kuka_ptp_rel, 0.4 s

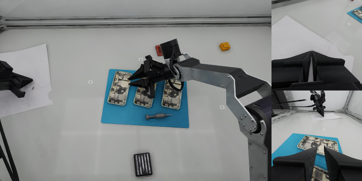R joints 22 135 85 -5 -52 -51, 414 37 44, 0 87 -50, 100 2 4, 21. L joints 33 129 84 -31 38 68, 435 446 19, 49 -41 -77, -64 -77 0, 4. Camera 106 23 636, 41 0 -91, -1 -100 0

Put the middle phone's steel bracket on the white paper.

R: GRIP(20.0)
L: PTP_REL {A1 0.00, A2 0.22, A3 -0.18, A4 0.44, A5 0.00, A6 0.00}
L: GRIP(0.4)
